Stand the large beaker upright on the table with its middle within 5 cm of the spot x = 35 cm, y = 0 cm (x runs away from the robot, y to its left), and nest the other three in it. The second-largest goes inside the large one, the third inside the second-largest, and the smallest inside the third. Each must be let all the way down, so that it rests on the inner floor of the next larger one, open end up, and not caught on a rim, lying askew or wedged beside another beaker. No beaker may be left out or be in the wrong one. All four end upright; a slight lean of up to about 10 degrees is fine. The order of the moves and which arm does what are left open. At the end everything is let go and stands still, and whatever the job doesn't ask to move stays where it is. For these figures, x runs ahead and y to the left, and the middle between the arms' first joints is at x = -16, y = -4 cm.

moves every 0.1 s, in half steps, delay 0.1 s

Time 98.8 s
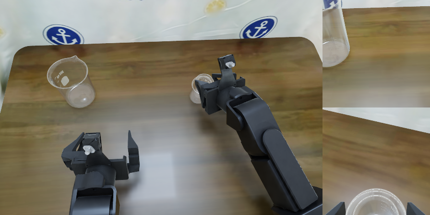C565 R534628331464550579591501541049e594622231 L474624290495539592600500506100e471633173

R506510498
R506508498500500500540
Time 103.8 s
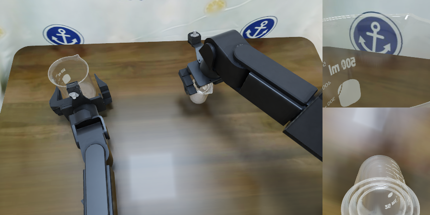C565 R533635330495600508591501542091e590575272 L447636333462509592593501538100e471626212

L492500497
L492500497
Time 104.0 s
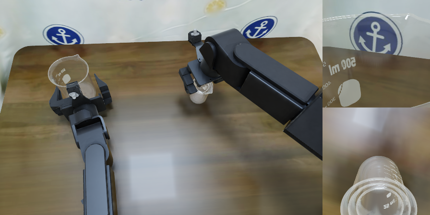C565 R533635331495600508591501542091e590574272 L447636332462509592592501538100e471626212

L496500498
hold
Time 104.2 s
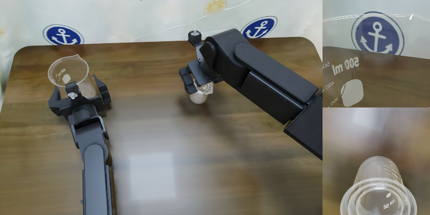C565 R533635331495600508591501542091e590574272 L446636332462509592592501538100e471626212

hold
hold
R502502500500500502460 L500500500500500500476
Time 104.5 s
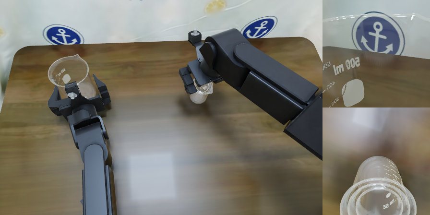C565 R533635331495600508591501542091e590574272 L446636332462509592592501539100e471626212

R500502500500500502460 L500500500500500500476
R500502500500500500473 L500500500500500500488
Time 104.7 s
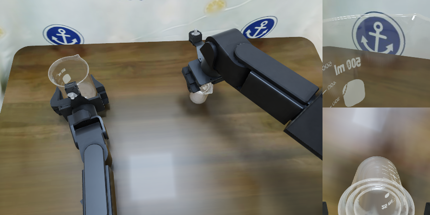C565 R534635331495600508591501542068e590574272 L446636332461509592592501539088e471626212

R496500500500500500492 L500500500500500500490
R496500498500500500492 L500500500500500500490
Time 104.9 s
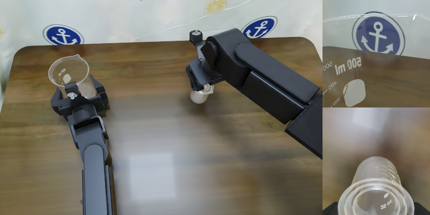C565 R534635331495600508591501542059e591574272 L446636332461509592592501539087e471626212

R496502498500498500492 L500500500500500500490
R496488500 L508490497
R496474500 L518480495
R496440498e515460513 L555474484502508500490
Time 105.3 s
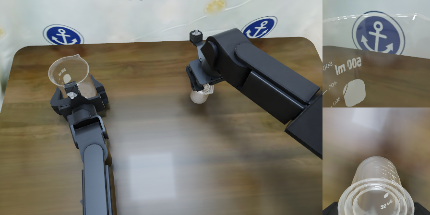C565 R534635331496600508591501541059e591574272 L446636332461511592592501539087e471626212

R494404502e523438518 L588470475504516500490
R490370501508494501490 L623482468504526500490
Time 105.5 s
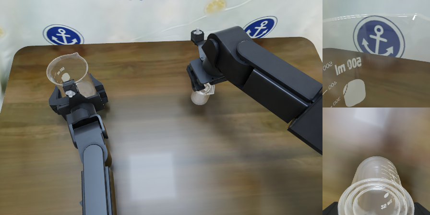C565 R534631330496600505592502540059e592571273 L448633331462510592593501538087e472627210

R479364486506496502490 L639488469504532498490
R459380459504494502490 L633486467504534498490
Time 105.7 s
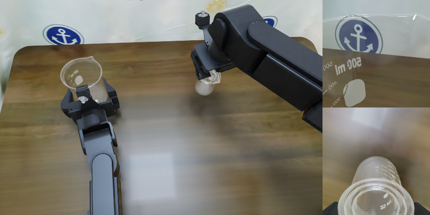C565 R535618330497600507592500539059e594565275 L459633328471511595596501529087e474629205

R448386444504492502490e503402514 L623486466504534500490
R445406433506490498490 L621490466504536500490
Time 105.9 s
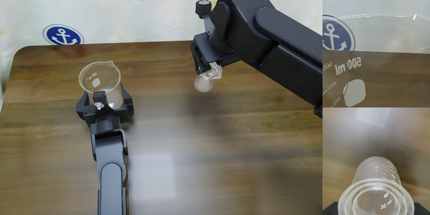C565 R531608326495600505592503538059e595558276 L470632325482510598598501518087e475630201

R449428432508492497490 L623494466502538498490e495506467
R452468430504492498490 L619496464502536498490e494506471
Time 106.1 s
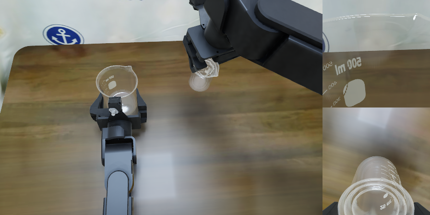C565 R526598320495600508592502538059e594549277 L481632322494510599600501506087e475631198

R455488432502490498490 L618496461502536500490
R460498449500490500490e478470500 L606500460502530500490
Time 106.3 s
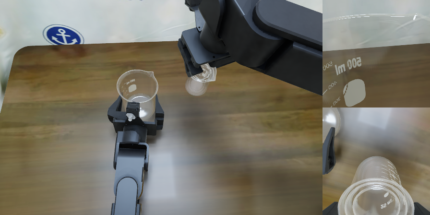C565 R524596315495599509592501538059e593546277 L494632319507510599600500493087e475632196

R469500463500490500490e480466500 L608504461502528500490
R487492487504494496490 L601504464502520500490
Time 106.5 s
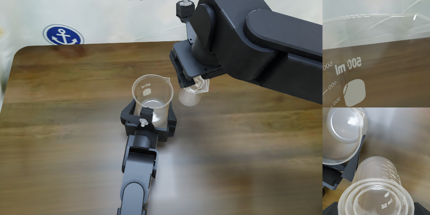C565 R520597310494600507592503540059e592544277 L503633316517510598599500483087e475632194

R493492491 L595504468502512498490
R493498489 L582502475502508498490
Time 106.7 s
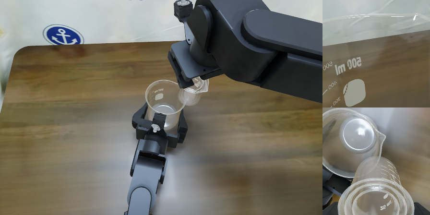C565 R520596310495600508591501540059e591542277 L510634314522510597597501477087e476632193

R491498489e490464499 L574500480502506496490e522504496
R493498489e488454497 L541502487e506500500
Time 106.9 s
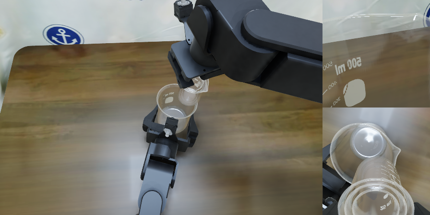C565 R519597310494600507591503540059e591541277 L516635312524510597597501476087e479633193

R500488500506496495490 L527510490
R494494498 L515510493
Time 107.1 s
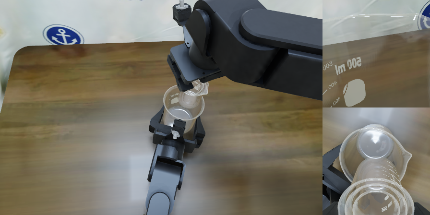C565 R520596309496600508591500541059e590538277 L519634311525508597597501475087e479633193

R493502493 L513510493
R492502495 L513504493
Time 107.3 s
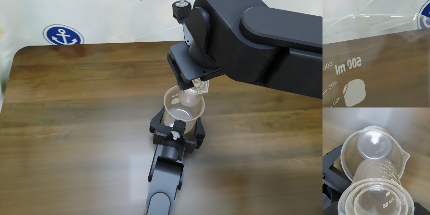C565 R520596309496600509591500542059e590537277 L519635311525509596597501475087e479633193

R498502496 L513502493
L513502493
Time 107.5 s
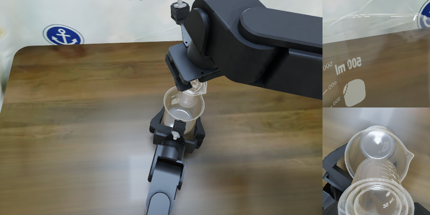C565 R519596309495600508591501542059e590537277 L519636311525509596597501475087e479633193

L513502493
L509502493
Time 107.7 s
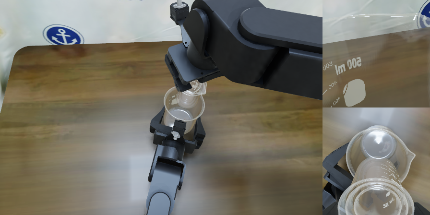C565 R519596309495600508591501542059e590537277 L520636311525509596597501475087e479633193

L504502494
L504500498
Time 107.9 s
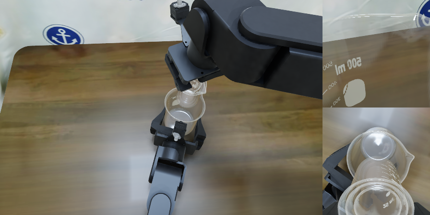C565 R519596309495600508591501542059e590536277 L520636311525509596597501475087e479633193

hold
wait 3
R502514504 L502498500500500500514
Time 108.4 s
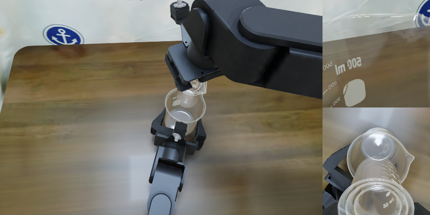C565 R519596309495600508591501542059e590536277 L520636311525509596597501474087e479633193

R501526508 L502498500500500500514
R503556508 L502498500500500500512
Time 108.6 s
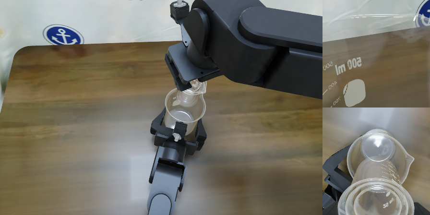C565 R519596309495599510591501543059e590537277 L520636311525509596597501474093e479633193

R505582508e490534501
R506600502496504498490e486544501 L497500488
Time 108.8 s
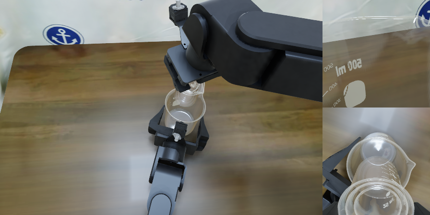C565 R518600310494599510590501543059e590538277 L520636311525509596597501475100e479633192

R506592500 L492500477e479500482
R500586502 L482496444e468502451
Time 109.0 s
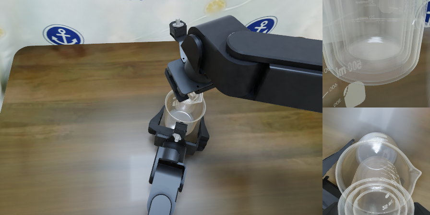C565 R519609310495599509591501542059e589542277 L520635310525508596597500475100e479633191

R502586500 L472496420
R502574500 L458490404
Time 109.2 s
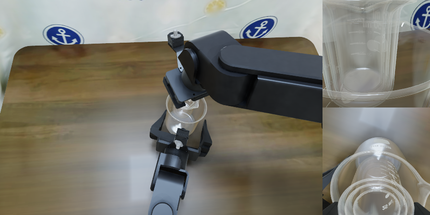C565 R519616310494599509591501542059e588547277 L521634304526508596597499474100e478633187

R502560502 L462480405
R500540502 L468468423
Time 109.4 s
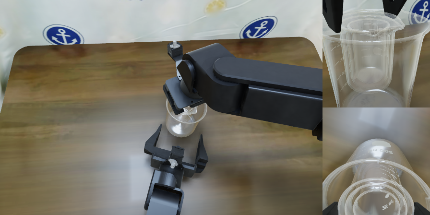C565 R519623310495599509591501542059e587551277 L518634294526509596597499474100e475633178

R502528502 L471470439
R502518504 L475480462
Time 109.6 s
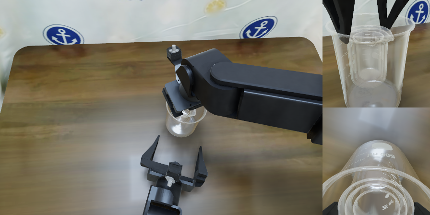C565 R519625310495599509591501542059e587553277 L516631287526508596596499474100e473633171

R502514504 L478488476
R500512502 L481498488
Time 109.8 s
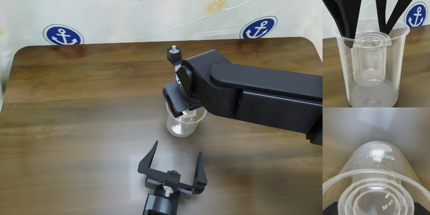C565 R519626310495599509591501542059e587553277 L516629284526508596596499474100e472632167

R500512500 L482502495
R500512500498500500514 L482506499
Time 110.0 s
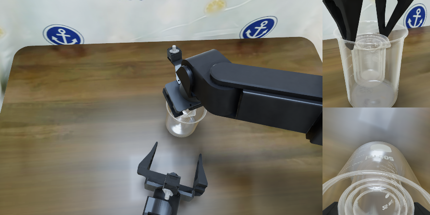C565 R519626310495599509591501542059e587554277 L515628283526507596596499474100e471632167

R500510500498500500506 L484508499
R502504502 L484506499
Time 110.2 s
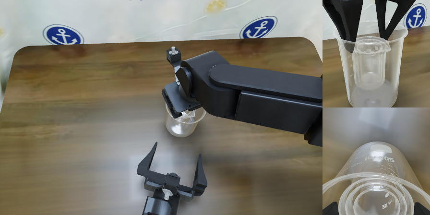C565 R519627310495599509591501542061e586554277 L515628283526507596597499474100e471632166

L488506499
R502502500 L494504500
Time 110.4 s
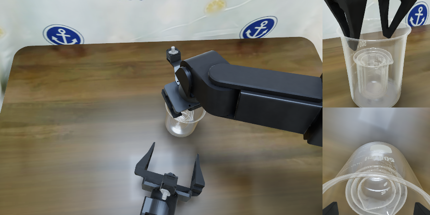C565 R519627310495599509591501542061e586554277 L514628283526508596597500474100e470632166

hold
R502488504
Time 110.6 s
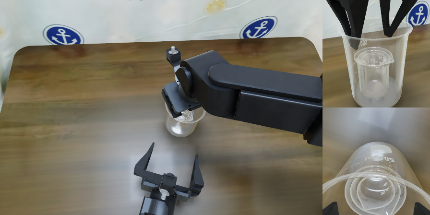C565 R519627310495599509591501542061e586554277 L513629283526508596597500474100e470632166

R501476508
R499438512
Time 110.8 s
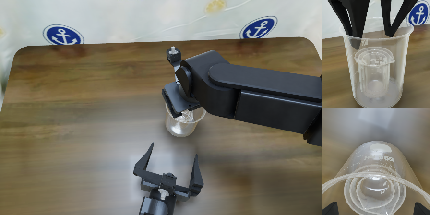C565 R519627310495600508591501542061e586554277 L513629283526508596597500474100e470632166

R499406512
R497392514506500502518
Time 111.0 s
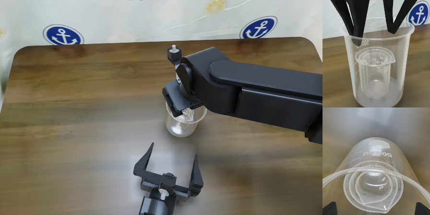C565 R520623310497600507591500541063e586551277 L513629283526508596597500474100e470632166

R492404501504498504518
R496440494500496504510
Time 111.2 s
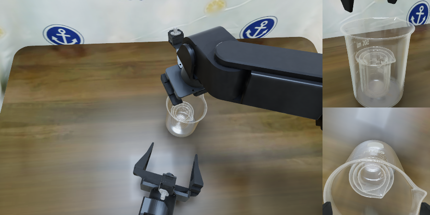C565 R519613312497600509591499541075e586545277 L513629283526508596597500474100e470632166

R498458496
R500476496
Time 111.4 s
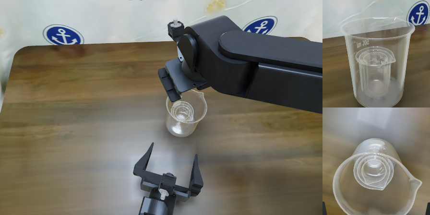C565 R519610312497600508591500541080e587542277 L513629283526508596597500474100e470632166

R498478498
R498482496e504482500
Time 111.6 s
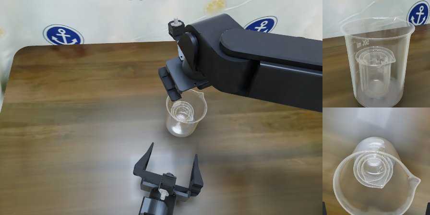C565 R519609312497600508591500541080e587542277 L513629283526508596597500474100e470632166

R500484496
R504486502
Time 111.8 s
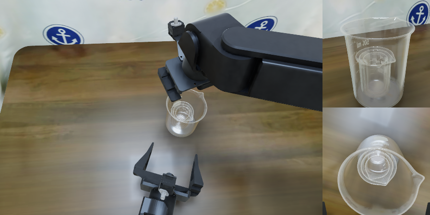C565 R518608311495600507591502542080e587541277 L513629283526508596597500474100e470632166

R504498500
hold
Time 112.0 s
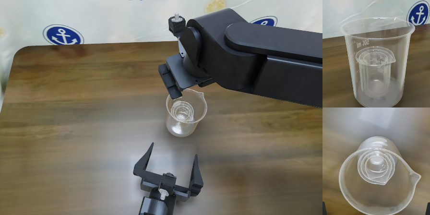C565 R519606311495600508591501542080e588540277 L513629283526508596597500474100e470632166

hold
hold
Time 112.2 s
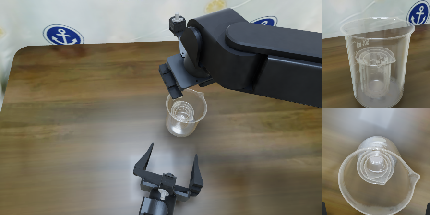C565 R519606312495600508591501542080e588540277 L513629283526508596597500474100e470632166

hold
hold
